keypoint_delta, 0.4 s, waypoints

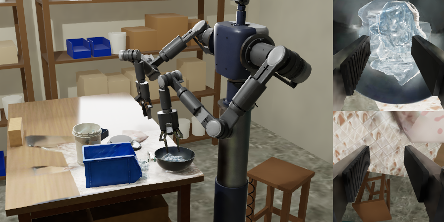R -103 754 1996, 13 99 6, -50 2 86, 38. L 30 810 1691, 14 99 -1, -99 14 -1, 45. Camera 908, 0 34 94, 100 0 0

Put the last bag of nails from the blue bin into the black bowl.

R500500500502500496498500504 L500500500504499500496501500
